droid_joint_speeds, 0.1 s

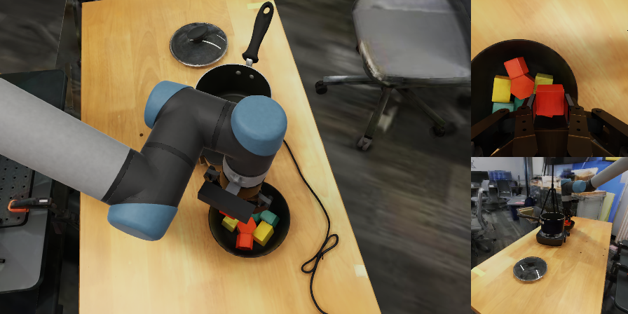R joints -203 -56 87 -114 -95 98, 634 -152 101, -14 -3 -99, -85 52 10, 34. Camera 621 -402 795, 3 45 -89, 100 -8 0

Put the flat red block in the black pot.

[0.42, -0.75, -0.14, 0.73, 0.32, -0.61, 1.00]
